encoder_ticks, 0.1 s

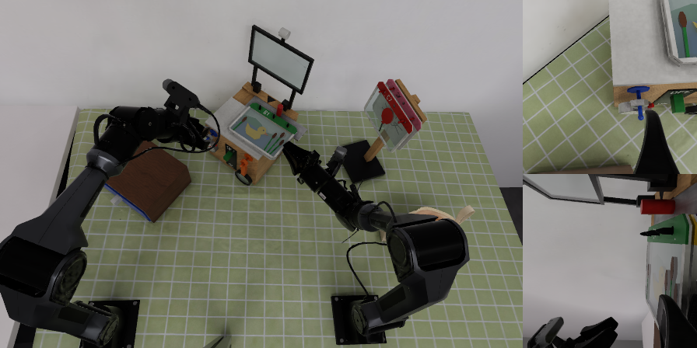R joints 10 103 -31 -31 -69 100, 391 -126 182, 78 62 2, 2 1 -100, 13. L joints -21 99 -87 -20 45 28, 413 93 236, 53 -47 -70, -63 -78 5, 30. Camera -9 4 851, 44 -8 -90, -2 -100 7
2160,3220,1692,1701,1268,3191,13,1806,3172,1053,1821,2562,2363,30

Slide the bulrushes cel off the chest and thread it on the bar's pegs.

2131,3181,1741,1680,1260,3191,15,1700,3257,975,1925,2456,2209,30
